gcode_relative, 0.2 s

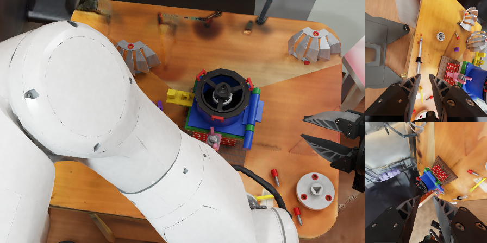R 385 -185 193, 51 75 -42, -62 -2 -79, 30. L 299 -34 91, 43 12 -89, 90 3 44, 20. Camera 95 19 924, 39 -1 -92, -2 -100 0

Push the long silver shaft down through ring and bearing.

T1 G91 G1 X0.1 Y0.0 Z0.2 A0.0 B0.0 C0.0 S30.7
T2 G91 G1 X-1.8 Y0.6 Z-7.8 A0.4 B-0.8 C-0.3 S19.5
